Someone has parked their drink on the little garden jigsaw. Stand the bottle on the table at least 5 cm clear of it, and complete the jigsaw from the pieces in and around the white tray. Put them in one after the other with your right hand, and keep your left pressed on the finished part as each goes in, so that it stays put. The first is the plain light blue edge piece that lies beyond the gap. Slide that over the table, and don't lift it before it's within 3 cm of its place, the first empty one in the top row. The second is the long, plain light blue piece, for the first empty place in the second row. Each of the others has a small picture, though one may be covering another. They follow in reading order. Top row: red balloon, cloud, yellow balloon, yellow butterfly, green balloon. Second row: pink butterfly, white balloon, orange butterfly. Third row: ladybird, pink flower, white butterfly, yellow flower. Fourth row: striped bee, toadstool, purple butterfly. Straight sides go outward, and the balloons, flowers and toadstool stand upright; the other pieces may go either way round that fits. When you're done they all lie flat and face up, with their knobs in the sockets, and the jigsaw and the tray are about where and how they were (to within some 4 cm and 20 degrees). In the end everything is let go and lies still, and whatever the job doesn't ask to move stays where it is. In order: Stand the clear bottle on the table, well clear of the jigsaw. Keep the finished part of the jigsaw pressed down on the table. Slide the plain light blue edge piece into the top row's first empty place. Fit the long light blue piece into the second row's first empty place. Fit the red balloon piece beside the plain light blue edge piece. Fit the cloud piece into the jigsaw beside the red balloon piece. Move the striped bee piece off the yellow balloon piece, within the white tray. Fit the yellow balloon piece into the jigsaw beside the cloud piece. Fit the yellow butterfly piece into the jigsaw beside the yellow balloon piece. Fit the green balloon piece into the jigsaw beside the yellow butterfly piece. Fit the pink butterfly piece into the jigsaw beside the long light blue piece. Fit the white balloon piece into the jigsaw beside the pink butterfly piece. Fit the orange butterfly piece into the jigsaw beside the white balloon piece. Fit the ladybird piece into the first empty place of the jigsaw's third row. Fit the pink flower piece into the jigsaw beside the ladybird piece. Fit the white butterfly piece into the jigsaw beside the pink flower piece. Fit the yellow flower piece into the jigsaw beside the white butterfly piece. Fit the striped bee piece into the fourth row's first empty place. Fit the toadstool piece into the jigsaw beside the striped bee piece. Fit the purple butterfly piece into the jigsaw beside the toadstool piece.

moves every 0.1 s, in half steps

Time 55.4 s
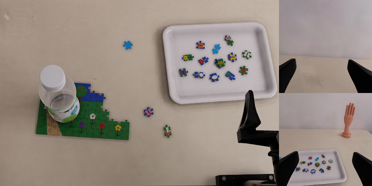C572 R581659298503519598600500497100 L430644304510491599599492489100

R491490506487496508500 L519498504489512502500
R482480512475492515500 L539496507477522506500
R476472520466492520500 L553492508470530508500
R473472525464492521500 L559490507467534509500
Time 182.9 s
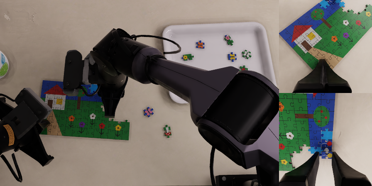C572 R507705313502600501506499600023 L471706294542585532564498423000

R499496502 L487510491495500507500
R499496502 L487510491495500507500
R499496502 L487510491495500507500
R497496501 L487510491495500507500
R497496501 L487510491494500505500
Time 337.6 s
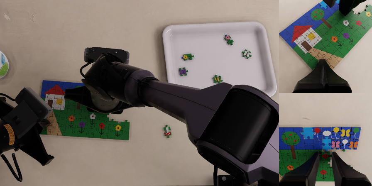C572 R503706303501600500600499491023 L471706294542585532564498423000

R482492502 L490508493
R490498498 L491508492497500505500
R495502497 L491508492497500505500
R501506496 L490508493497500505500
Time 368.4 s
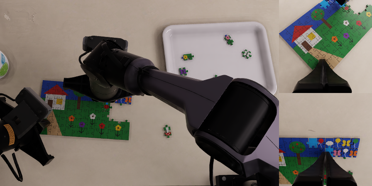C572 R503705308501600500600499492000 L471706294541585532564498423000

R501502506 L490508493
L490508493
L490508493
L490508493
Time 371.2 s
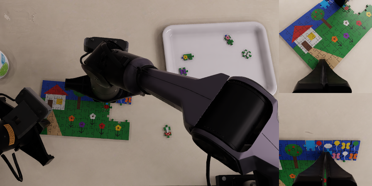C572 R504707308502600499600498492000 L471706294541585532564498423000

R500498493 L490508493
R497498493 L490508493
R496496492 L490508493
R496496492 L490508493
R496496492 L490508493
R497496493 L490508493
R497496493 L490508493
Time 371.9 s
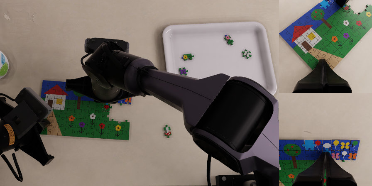C572 R504707308502600499600498492000 L471706294541585532564498423000

R497496493 L490508493
R498496496 L490508493
L490508493
L490508493
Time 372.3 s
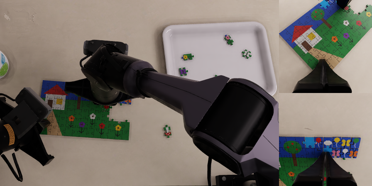C572 R504707307502600499600498493000 L471706294541585532564498423000

L490508493
L490508493
L490508493
L490508493
L490508493
L490508493
L490508493
R499500504 L490508493
R500500507 L490508493
R500488507 L490508493
R497478508 L490508493
R497478508 L490508493
R498484506 L490508493
R499494497 L490508493
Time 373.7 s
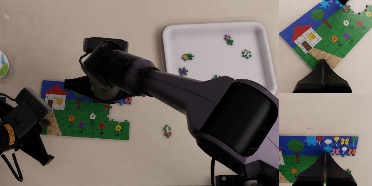C572 R503705307501600499600499492000 L471706294541585532564498423000

R500496490 L490508493
R501500484 L490508493
R502502487 L490508493
R501504484 L490508493
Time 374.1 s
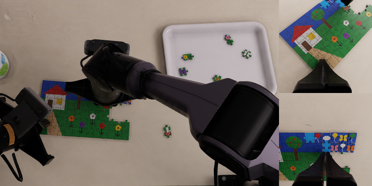C572 R504704305502600499600498492000 L471706294541585532564498423000

R499504484 L490508493
R500502483 L490508493
R499502484 L490508493
R498502489 L490508493
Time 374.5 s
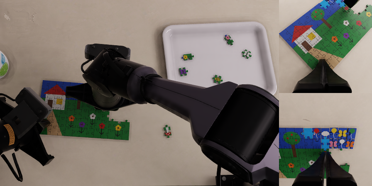C572 R504704303502600499600498492000 L471706294541585532564498423000

R497502493 L490508493
R498502496502498501536 L490508493
R497502498502498501536 L490508493
R497502498500498500525 L490508493
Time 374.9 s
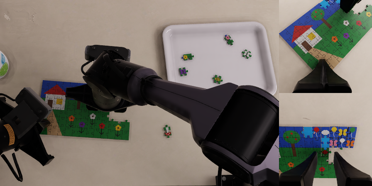C572 R504704303502600499600498492033 L471706294541585532564498423000

R498502499500498500506 L490508493
L490508493
L490508493
L490508493
L490508493
L490508493
L490508493
L490508493
L490508493
L490508493
L490508493
L490508493
L490508493
L490508493
L490508493
L490508493
L490508493
R498500499500500500464 L490508493
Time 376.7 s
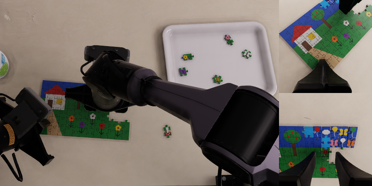C572 R504704303501600499600499493028 L471706294541585532564498423000

R497502498500500500464 L490508493
R498504499500500500480 L490508493
R502506501 L490508493
R502506501 L490508493
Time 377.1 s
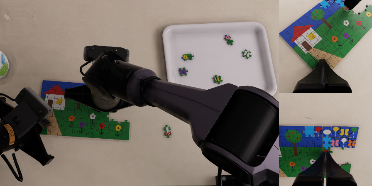C572 R504704303501600500600499493000 L471706294541585532564498423000

R502506501 L490508493
R504506501 L490508493
R504506501 L490508493
R503506499 L490508493
R504506501 L490508493
R503504499 L490508493
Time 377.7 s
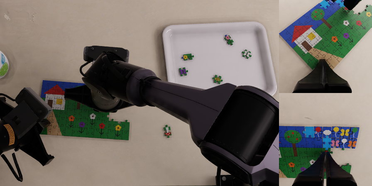C572 R504705303501600500600499493000 L471706294541585532564498423000

L490508493
L490508493
L490508493
L490508493
L490508493
L490508493
R502504501 L490508493
R502506501 L490508493
R502510501 L490508493
R501510503 L490508493
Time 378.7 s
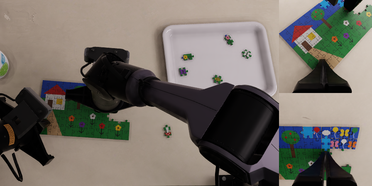C572 R504706302502600499600498493000 L471706294541585532564498423000

R501510503 L490508493
R501510503 L490508493
R501506503 L490508493
L490508493
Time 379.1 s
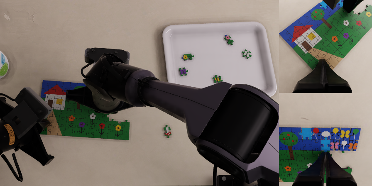C572 R504707303502600500600498493000 L471706294541585532564498423000

L490508493
L490508493
R502488501 L490508493
R502474501 L490508493
R502474501 L490508493
R499478502 L490508493
R496482499 L490508493
R495484497 L490508493
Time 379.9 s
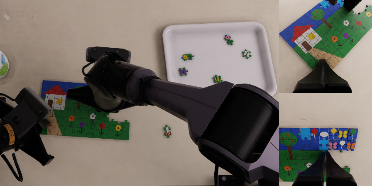C572 R505707303502600499600498492000 L471706294541585532564498423000

R494484498 L490508493
R494484498 L490508493
R494484498501500503536 L490508493
R494484498501500503536 L490508493
R494484498501500503525 L490508493
R495486497501500503506 L490508493
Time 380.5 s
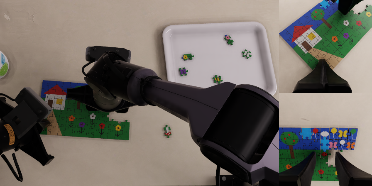C572 R505706303501600500600499493036 L471706294541585532564498423000

R497492498 L490508493
R497496498 L490508493
L490508493
L490508493
L490508493
L490508493
L490508493
L490508493
L490508493
L490508493
L490508493
L490508493
L490508493
L490508493
L490508493
L490508493
R500484500 L490508493
